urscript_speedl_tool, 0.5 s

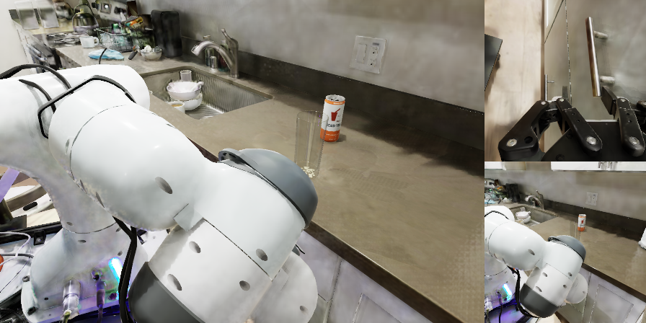R 9 796 602, -13 73 67, 75 -38 55, 51. Camera 438, 0 51 86, 100 0 0

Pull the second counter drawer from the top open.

speedl(in_tool([0.007, -0.019, -0.008, 0.03, -0.04, 0.08]), a=5)
rq_move(110)
